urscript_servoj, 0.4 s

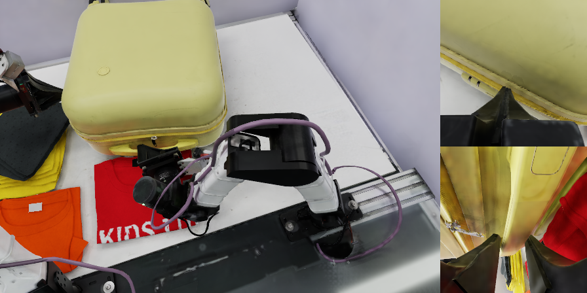R joints 71 118 50 38 68 112, 278 68 72, 98 1 -18, -18 -11 -98, 27. L joints 10 117 85 -22 77 52, 463 226 154, 30 -94 -18, -95 -30 1, 0. Camera -117 -8 719, 47 -15 -87, -31 -95 -1
servoj([1.2436, 2.0673, 0.8678, 0.6716, 1.1937, 1.9560]) # right
rq_move(180) # right
servoj([0.1705, 2.0335, 1.4791, -0.3847, 1.3508, 0.9159]) # left
rq_move(255) # left

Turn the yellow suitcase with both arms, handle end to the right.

servoj([1.1997, 1.9464, 0.7343, 0.6670, 1.1122, 1.9510]) # right
rq_move(255) # right
servoj([0.0903, 1.9460, 1.2620, 0.0824, 1.2664, 0.5595]) # left
